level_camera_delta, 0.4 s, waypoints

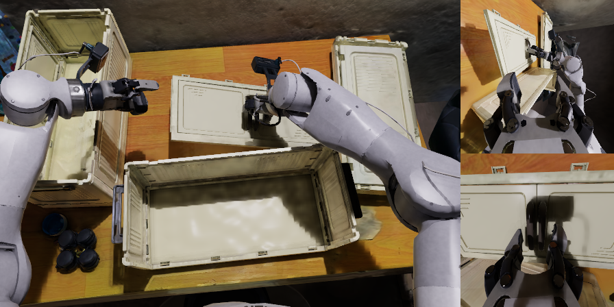R 65 846 451, -34 88 32, 94 34 5, 41. L -179 664 397, 82 46 35, 48 -88 2, 70. Camera 938, 0 94 35, 100 0 0

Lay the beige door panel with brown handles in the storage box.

R525457504500500525459 L537537515502498499499
